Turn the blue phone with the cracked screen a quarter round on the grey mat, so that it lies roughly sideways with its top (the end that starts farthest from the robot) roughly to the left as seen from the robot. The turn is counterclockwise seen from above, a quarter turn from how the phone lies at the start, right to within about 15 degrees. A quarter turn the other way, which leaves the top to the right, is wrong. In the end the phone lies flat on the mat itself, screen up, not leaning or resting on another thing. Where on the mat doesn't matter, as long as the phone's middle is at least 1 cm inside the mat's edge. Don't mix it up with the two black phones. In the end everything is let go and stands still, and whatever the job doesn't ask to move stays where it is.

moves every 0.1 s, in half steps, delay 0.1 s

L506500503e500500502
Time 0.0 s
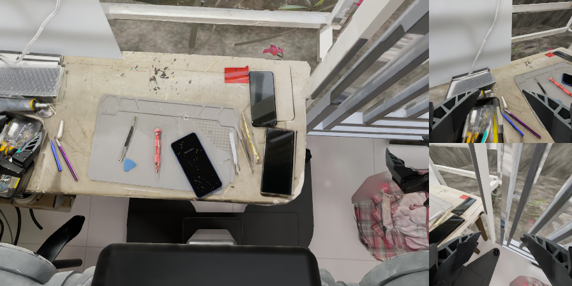C580 R602696285471560575593500536079e578631175 L398693295533558575590504457079e432647190

L520502512500506500500e499504506
L544506526500514498500e496506513
L566506540503520496500e492510523
L587508549503526496500e493514529
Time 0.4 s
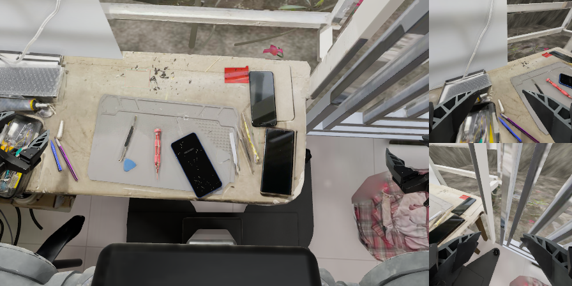C580 R602696285471560575593500536079e578631175 L406694299539557572587503451079e431648192

L607508553502532498500e492516535
L624504556504538499500e489516541
L639502552504542501500e488516545
L650500548504546503500e487516551
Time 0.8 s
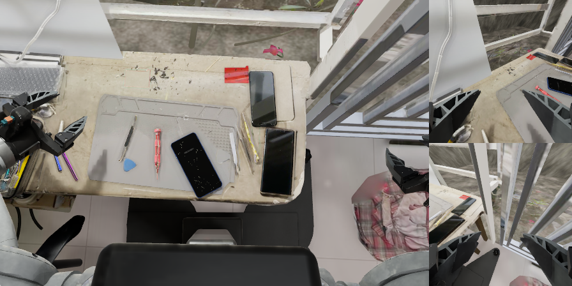C580 R602696285471560575593500536079e578631175 L426695308554556563574503433079e429651199

L660496537506550503500e487514555
L664494526507554505500e486514558
L662496511507556509500e488512561
L659498497508558512500e485508564
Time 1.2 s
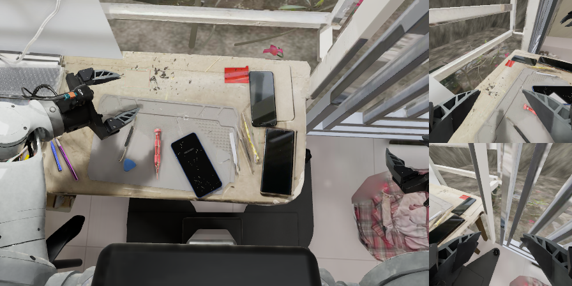C580 R602696285471560575593500536079e578631175 L457695314570557542546508412079e427653209

L649502483508560515500e485506564
L636508466507560519500e485502564
L623512456509560520500e485498564
L605520445510560522500e486496560
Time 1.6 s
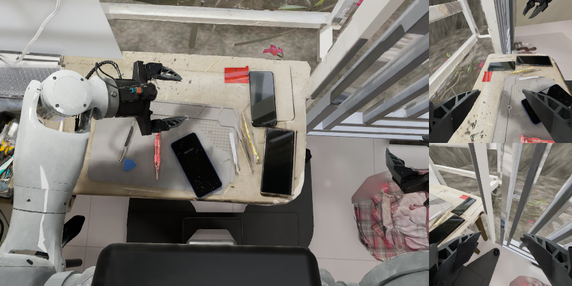C580 R602696285471560575593500536079e578631175 L486697310575564515505516401079e424654222

L584528437510558526500e486492560
L562534433509556528500e484490558
L542540432511554530500e485488554
L522544433511552530500e485486552
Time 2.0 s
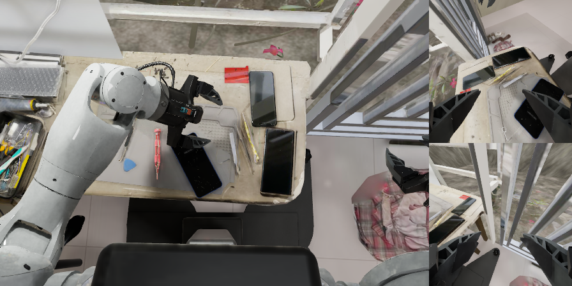C580 R602696285471560575593500536079e578631175 L502704295560579490459520411079e421652235

L507544436509548530500e484484548
L491544444509544530500e484482546
L478544450509542528500e485482540
L467544456510538526500e486482536
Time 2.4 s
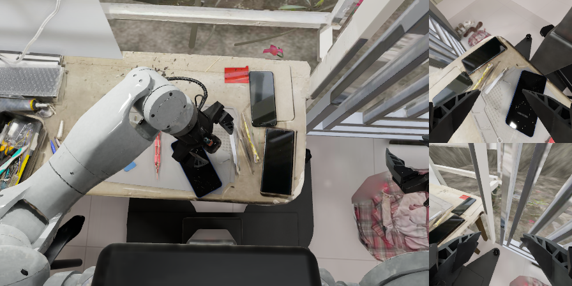C580 R602696285471560575593500536079e578631175 L502712285540589480432515428079e418650243

L463540465508534526500e488484533
L462534471506528523500e491486529
L465526480505524519500e492486523
L466522484504518515500e491488517
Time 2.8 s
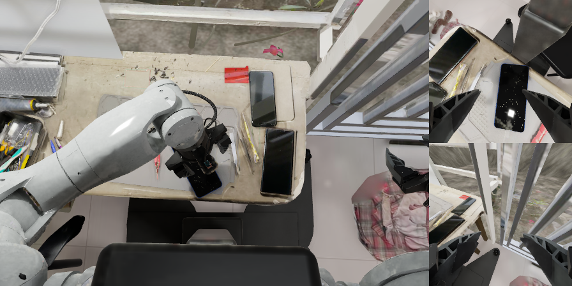C580 R602696285471560575593500536079e578631175 L494720277518596478415504447079e416646249

L475516490504514511500e494492513
L483510495503508509500e497494508
L492504499e499498504
hold
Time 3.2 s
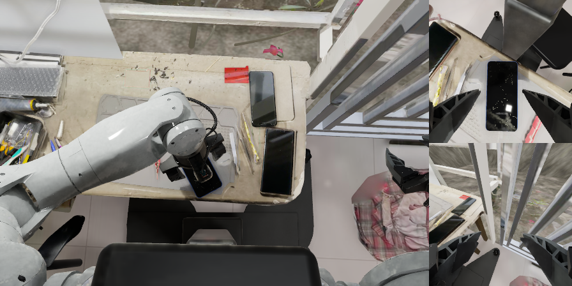C580 R602696285471560575593500536079e578631175 L491722275512597479412500452079e415645251

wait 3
L495508507
L490516512500502500500
L490520512
L494520509500502500500e493484527
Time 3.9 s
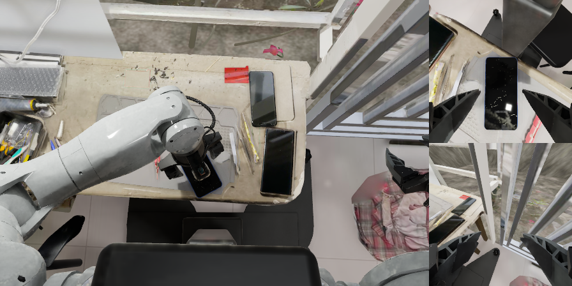C580 R602696285471560575593500536079e578631175 L489725278511597479412500453079e415645252

L499518504e493482529
L493518505
L496514499
L498512498
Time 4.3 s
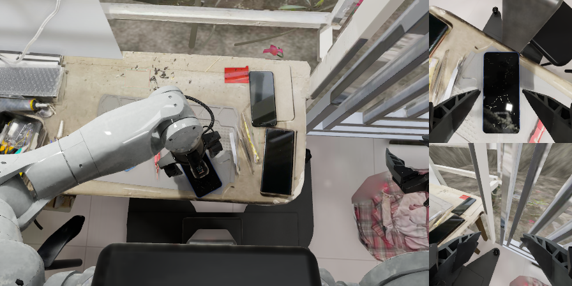C580 R602696285471560575593500536079e578631175 L488728278511597479411500454079e415643255

L502506498500502500481e498492512
L502502498500500500481e498492512
L498500502500500500489
L498500502500500500490
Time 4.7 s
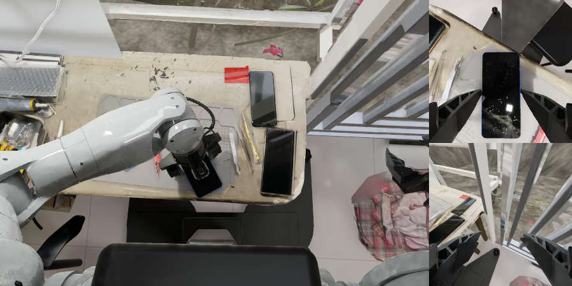C580 R602696285471560575593500536079e578631175 L489729278511597479411500454071e415642256

L498500502500500500490
L500500502500500500490
L500490502
L500480502
L502468502
L504462503e484478520
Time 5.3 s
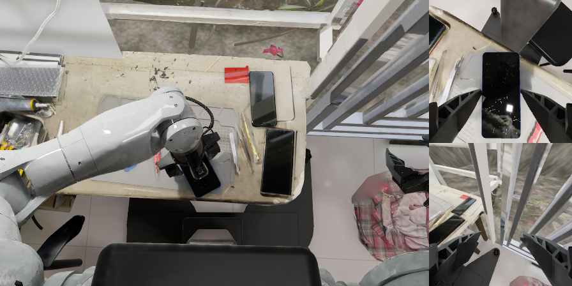C580 R602696285471560575593500536079e578631175 L488726277510597478411499454071e414641257

L504476503e489480518
L501490504
hold
hold
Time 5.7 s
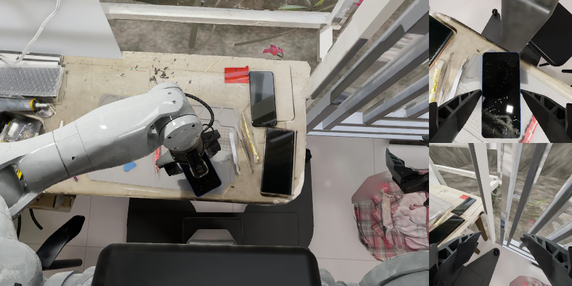C580 R602696285471560575593500536079e578631175 L488723278511597479411500454071e412639259

hold
L502498500500484498490
L502498500500468500490
L501500496500464500490
L503500494498464498490
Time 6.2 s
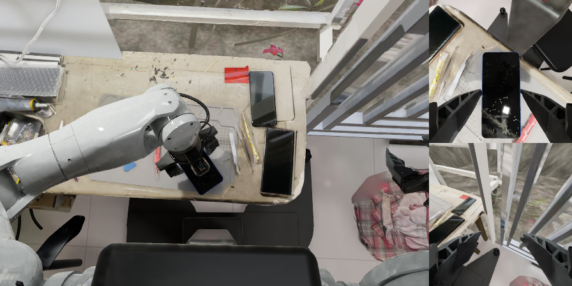C580 R602696285471560575593500536079e578631175 L488723279513597481419500441071e411639257

L503500496498462498490e484494489
L502500498500462500490e485494491
L500500500500466500490
L503500496498464498490
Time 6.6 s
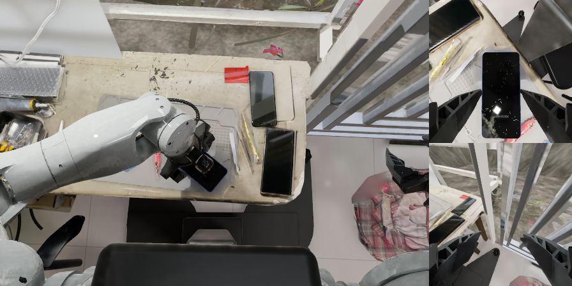C580 R602696285471560575593500536079e578631175 L489723279519597486441500420071e408639254

L501500496498462500490
L503500496500464500490
L503500496500464500490
L503500496498462498490
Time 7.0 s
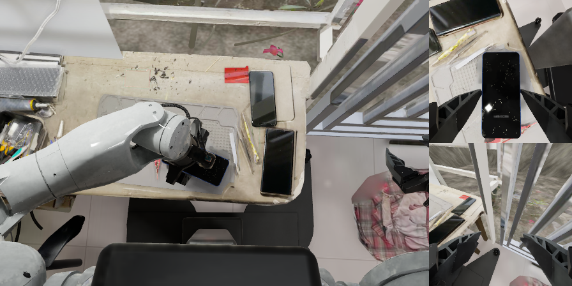C580 R602696285471560575593500536079e578631175 L489723279522597491462500408071e407640249

L503500496498462498490
L501500496500464500490
L503500496500464500490
L507498497498462498490
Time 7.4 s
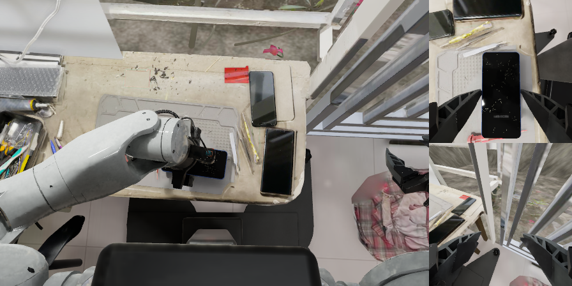C580 R602696285471560575593500536079e578631175 L488723280523597498488501401071e407643242

L505498497498462498490e518524444
L503500496498462498490e523526437
L505500493498462498490
L503500494498462500490
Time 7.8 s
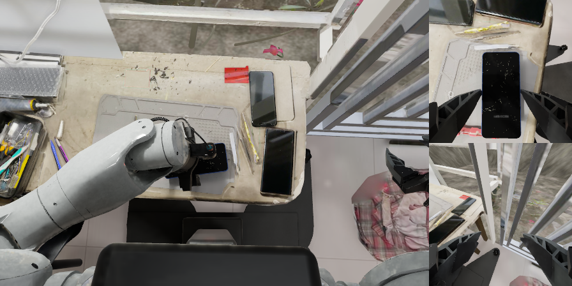C580 R602696285471560575593500536079e578631175 L489723280523597504515501401071e411647231

L506506491498460498490
L504514489497458495490
L500520490496472497490
L499520494496484499490
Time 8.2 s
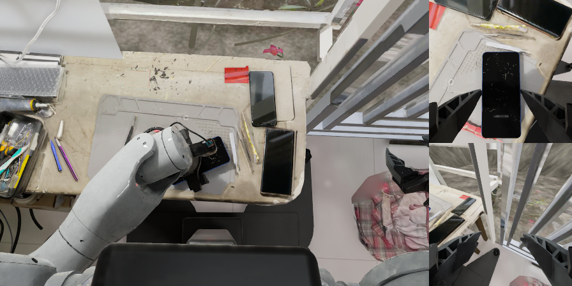C580 R602696285471560575593500536079e578631175 L490724280522597510540501408071e425653213

L496518497498490500490e545504463
L499512496500494500490e547504461
L500512490
L499512494
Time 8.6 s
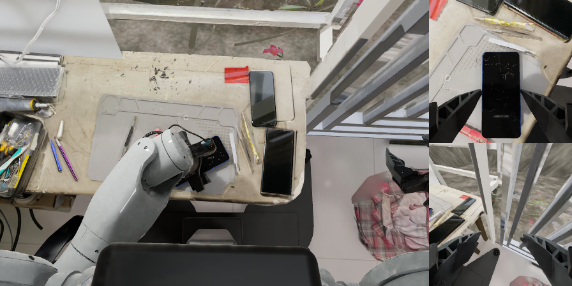C580 R602696285471560575593500536079e578631175 L489727280521597512546501411071e433654207

L500512498e532500481
L501512496e541500476
L501510492
L497506493
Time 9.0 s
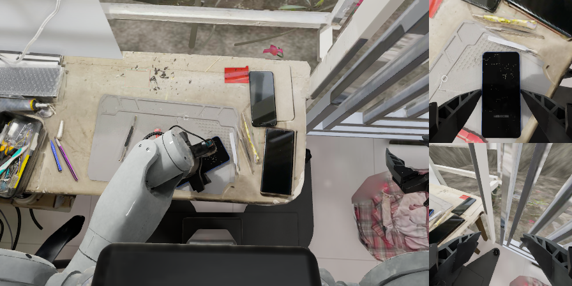C580 R602696285471560575593500536079e578631175 L489729280521597512546501411071e438654204

L499502496e511500494
Le511500494
hold
hold
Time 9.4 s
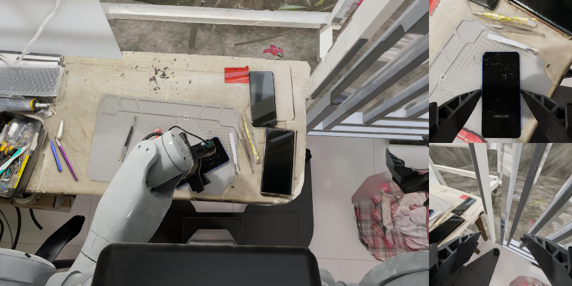C580 R602696285471560575593500536079e578631175 L489729280521597511546500411071e439654203

hold
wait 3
L500502498500500500514
L500502500500500500509
L500500500500500500506
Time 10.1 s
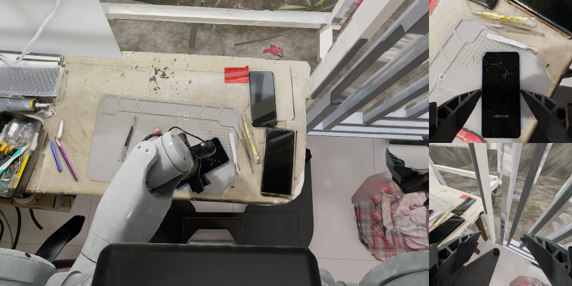C580 R602696285471560575593500536079e578631175 L489729279521597511546500411077e439654203

hold
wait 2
L500488502
L500474502
L501456504
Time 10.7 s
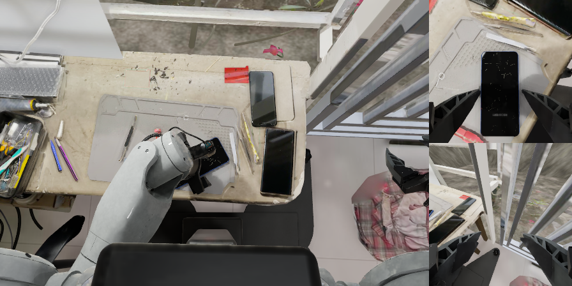C580 R602696285471560575593500536079e578631175 L489727279521597510546499411078e440654202

L501446506e518498489
L503444509e529500487
L506448501
L500470502
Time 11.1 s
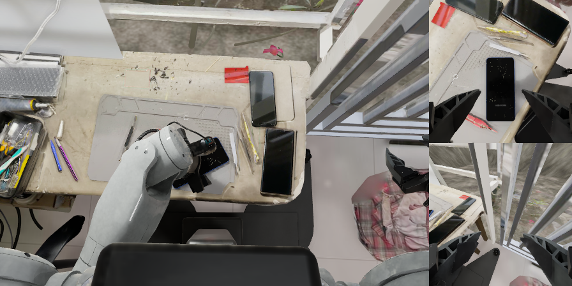C580 R602696285471560575593500536079e578631175 L489717279521597511546500411078e441654201

L499490504e509500497
L499498504e511500498
hold
hold
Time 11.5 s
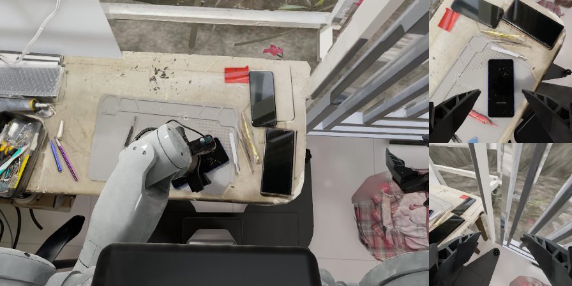C580 R602696285471560575593500536079e578631175 L489716279521597511546500411078e441654201

hold
hold
hold
hold
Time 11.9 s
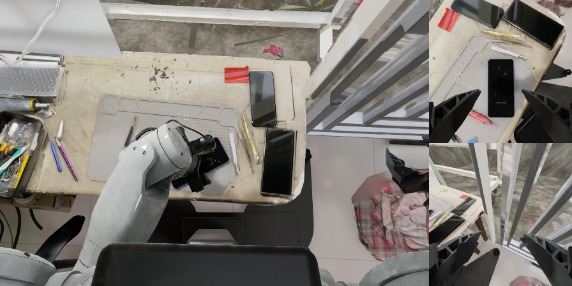C580 R602696285471560575593500536079e578631175 L489716280521597511546500411078e441654201

hold
hold
hold
hold
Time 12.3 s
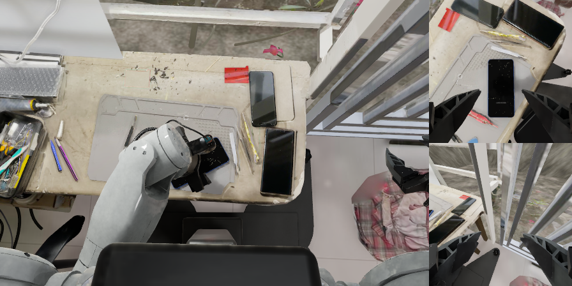C580 R602696285471560575593500536079e578631175 L489715280521597511546500411078e441654201

hold
hold
hold
hold
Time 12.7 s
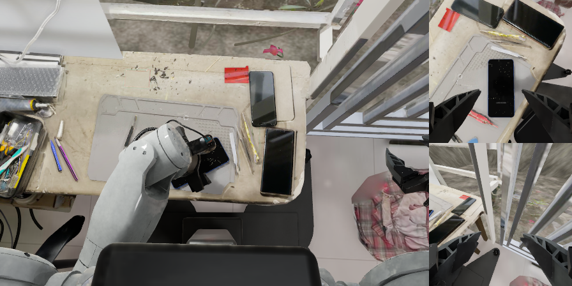C580 R602696285471560575593500536079e578631175 L489715280521597511546500411078e441654201

done
